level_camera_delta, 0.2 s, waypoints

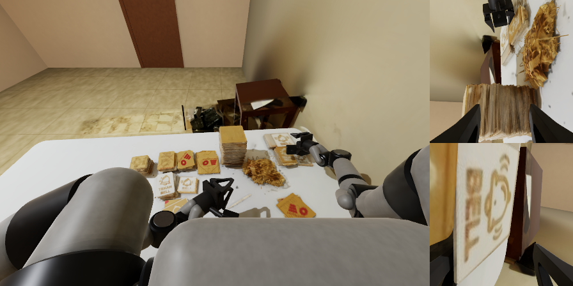R 409 566 566, -28 44 85, -14 -90 41, 59. L 51 466 249, 75 20 62, 0 95 -31, 39. Base. Camera 603, 0 72 69, 100 0 0

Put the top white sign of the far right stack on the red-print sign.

R500500500500500500498 L500500500500500500501
